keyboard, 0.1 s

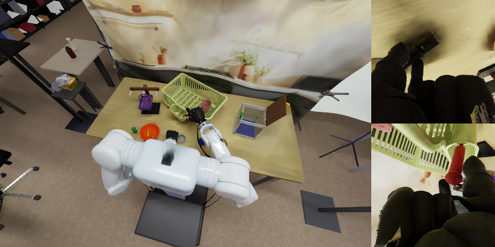R 28 819 567, -62 68 38, 5 52 -85, 35, tips 8 -116 209, 7 -170 193, -4 -126 111, 10 -126 101, 20 -115 89. L -83 1030 477, 30 95 5, -15 0 99, 15, tips 16 142 194, 19 162 183, -1 135 104, 16 126 89, 28 121 85. Camera 1042, 0 86 52, 100 0 0

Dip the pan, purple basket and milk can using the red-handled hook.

R> a1 f2 w1 z3 L> x15
